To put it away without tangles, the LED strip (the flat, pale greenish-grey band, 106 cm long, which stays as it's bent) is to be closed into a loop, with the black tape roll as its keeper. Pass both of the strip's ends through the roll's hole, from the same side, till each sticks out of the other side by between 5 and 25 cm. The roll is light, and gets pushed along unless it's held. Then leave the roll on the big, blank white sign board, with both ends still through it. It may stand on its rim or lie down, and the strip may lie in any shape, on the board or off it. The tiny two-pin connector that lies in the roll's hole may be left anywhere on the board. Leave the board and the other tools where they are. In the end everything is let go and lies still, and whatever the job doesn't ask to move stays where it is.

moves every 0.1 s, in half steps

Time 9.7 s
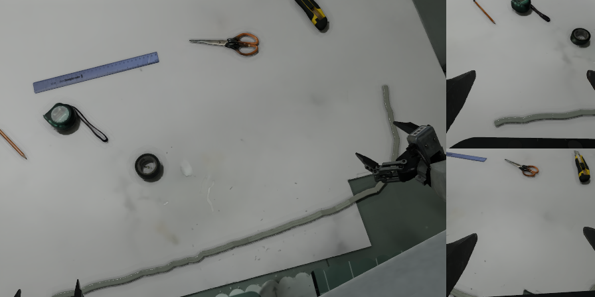C573 R573744332444556561576504565102e648651221 L425740264488557581599500515102e470658133

R510516507496506498494 L505516502497514503494
R522530514493512497494 L510532502493528506494
R527538519491514496490 L506540501490534507490
R527538519491514496493 L506540501491534505493
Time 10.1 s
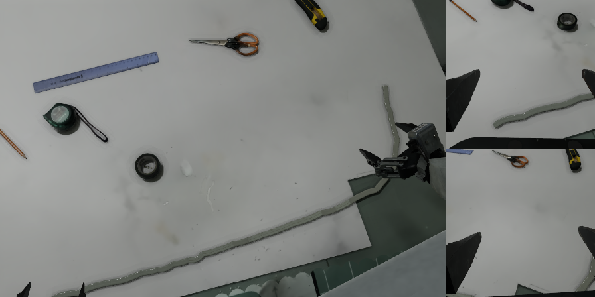C573 R577750335450561562580506559093e647654222 L427746264502561580600504495093e460657135

R527538519491516496489 L506540501491534505490
R527538519491516496492 L506542501490534507493
R525538518491514496490 L508540501490532507490
R527538519491514496493 L508540501490532507493
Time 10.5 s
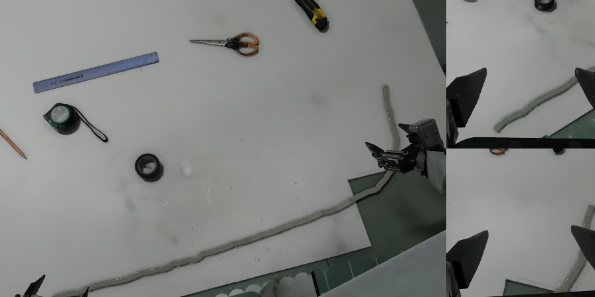C573 R582757338459566562586507550081e644659223 L429754264518566573595507470082e446657140

R527538519491516496490 L508540501490534507490
R525538518491516496493 L507540503490534507493
R525538518491514496489 L507540503491534505490
R527538519491514496492 L507540503491534505493
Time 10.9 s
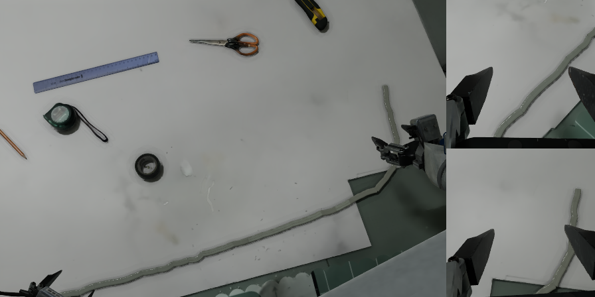C573 R587764342468572562591507540070e641665225 L431761263533572562584508446072e435659149

R527538519493514497490 L505540502492532507490
R525540518493514497493 L506538505492534507493
R528540517491516496490 L507538503491534505490
R528538517491516496493 L505538504491532505493
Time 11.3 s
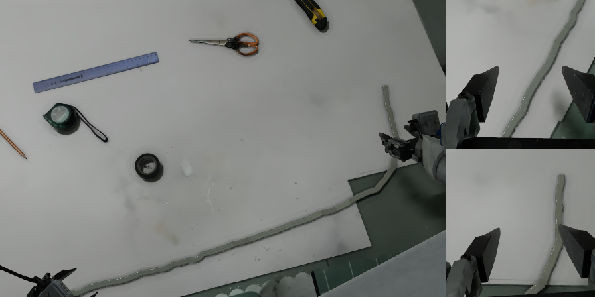C573 R592772345476576560595506530058e637671228 L433769263543577547567507426061e428663159

R525538518491514496489 L505538504490532507490
R525540518491514496492e494520532 L506538505492534507493
R525540518491516496490e495518535 L507536508493534506490
R524542515489514495493 L508538506491534505493
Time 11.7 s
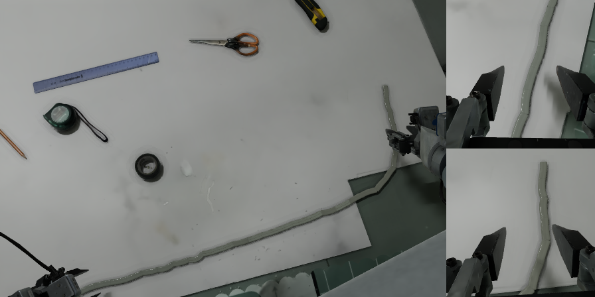C573 R597779348485581557598505519047e635675233 L434777263550581530546505411050e425669170

R517542512491512496492 L507540508491532505490
R513538510493510497495 L506538507494526504493
R509532504495508498500e497508525 L505530504495518502495
R507524503496508498495e506502527 L501524503497514503493
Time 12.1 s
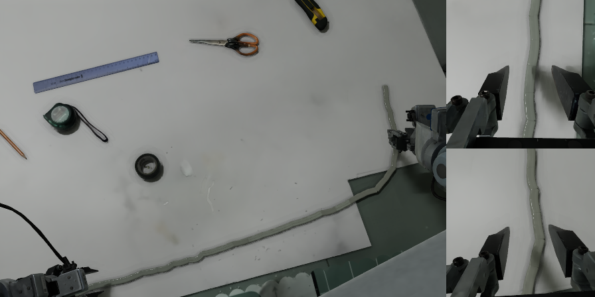C573 R599786350490583554599504511040e632679238 L435783264552584518530502405041e424674180

R505520502 L503522503497512503494
R503518503498504499500 L504520502497510503500
R505514504 L504516502497510501500
R503512503496504498500e506498520 L502514501497510501500
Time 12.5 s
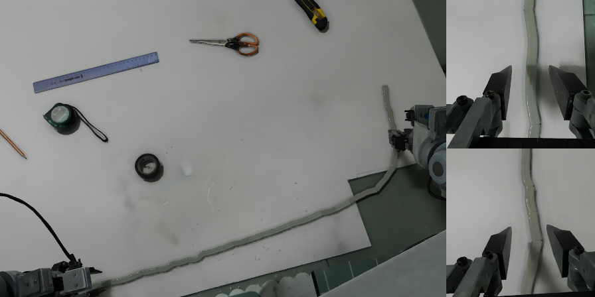C573 R600789350492584553600504509037e632680240 L435787264551585512522500402037e424676185

R502514501e509496524 L501516503497508501500
R502512505499502497500 L501516503497508501500
R502510501 L502512501
R502504501 L502504501
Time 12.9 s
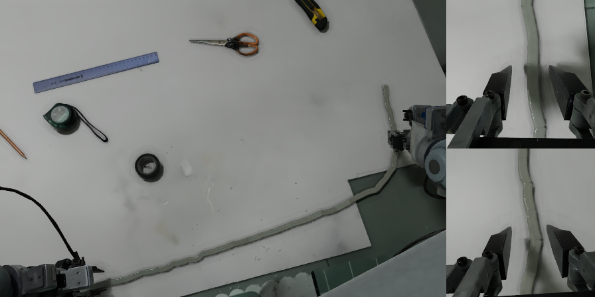C573 R601791351494585552600503507037e632680243 L435789264551586508518499402037e425678188

Re507494508
Re507494508
hold
hold
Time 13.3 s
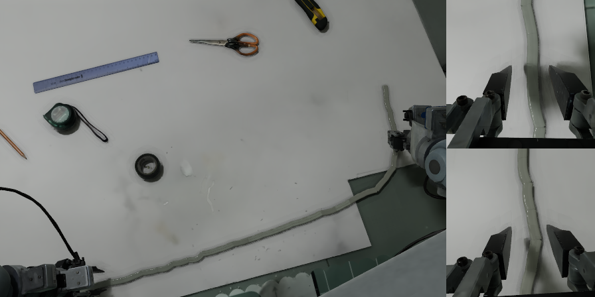C573 R601791351494585552600503507037e633679244 L435789264551586508518499402037e425678188

hold
R502506501500494500500 L501506498500496500500
R505510502500488500500 L501512498500492500500
R505510502500492500500 L502510496500494500500
R505510502500492500495 L500510496500494500494
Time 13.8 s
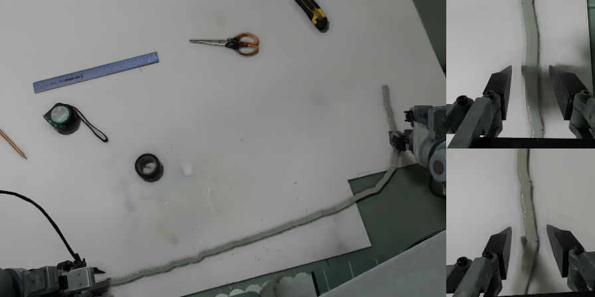C573 R601793351491585552599503513036e635678246 L436791264551586510521499402036e425678187

R502512501500488500495e523482528 L498512499500492500494
R506508501498492499500e522482525 L499510497500494500500
R503510499 L501510498
R498512499 L498510499
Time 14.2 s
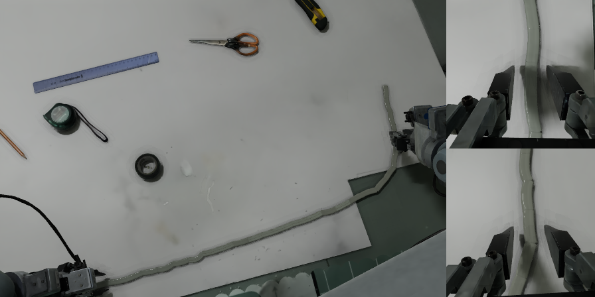C573 R602795352489585551599503517032e637676250 L436793263550586512524499403031e426679187

R501514498 L500512500
R499514497 L498514499
R496514498 L499514502
R498514499 L497514501
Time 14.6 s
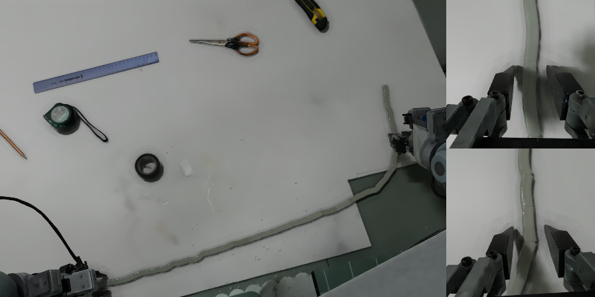C573 R602797352489585551599503517032e636677250 L436795263551585512524499403031e427680188

R498514499 L499512502
R500500500 L500500500
R500500500500500500500 L500500500
L500506500
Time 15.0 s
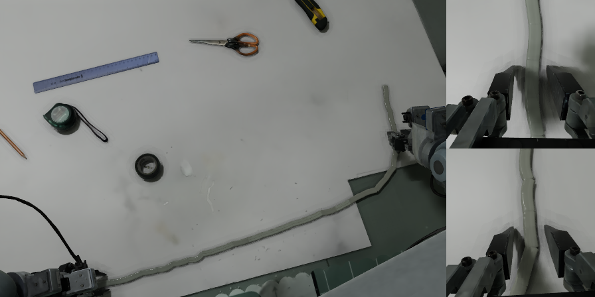C573 R602797353488585552598503517032e636677251 L436795264550586512524499403031e427680189

hold
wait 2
R499504497
R501508498
R500500500
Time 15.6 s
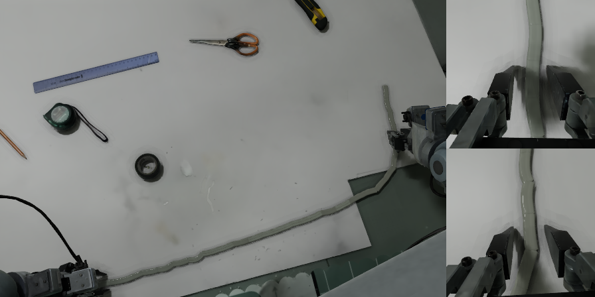C573 R602797354488584552598503517032e636678251 L436795264550586512524499403031e427680189

R500500500
hold
R501498498
hold
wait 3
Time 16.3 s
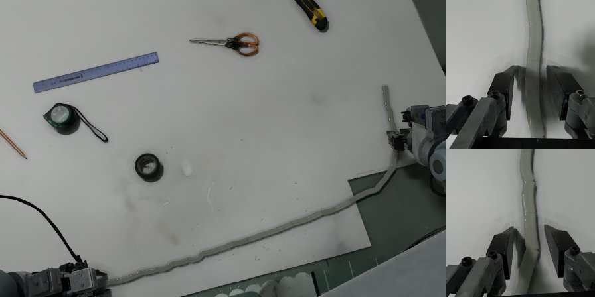C573 R602797353488585552598503517032e636678251 L436795264550586512524499403031e427680189

R501498498502500501483 L500500500500500500483
R500498500502500501483 L500500500500500500483
R502498501500500500473 L500500500500500500473
R499498502500500500481 L500500500500500500482
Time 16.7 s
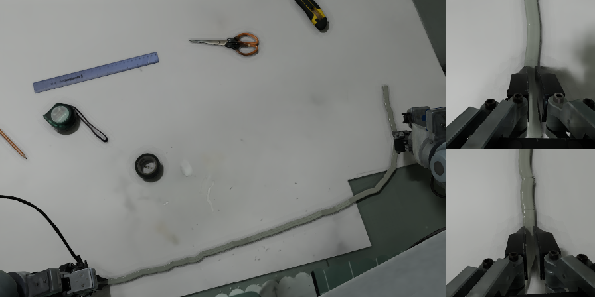C573 R602797353488585552598503517008e636677251 L436795264550586512524499403007e427680189

R498498504502500501491 L500500500500500500492
R498498504502500501494 L500500500500502500494
R499498502500500500494 L500500500500502500494
R500500500500500500494 L501500498500500500494
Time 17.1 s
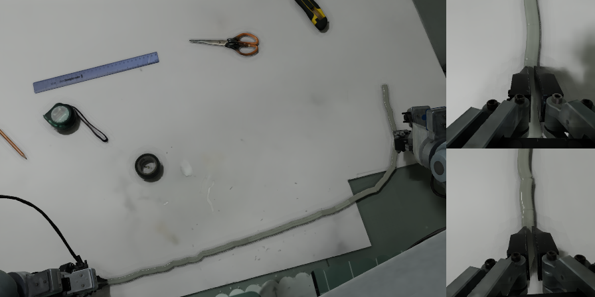C573 R602797353488585552598503517006e636677251 L436796264550586512524500403006e427680189

R493492506500494500494 L506494501
R487486509498486499494 L510490502
R470480524498474499494 L527486508
R452478533500466500494 L540484514501502498494
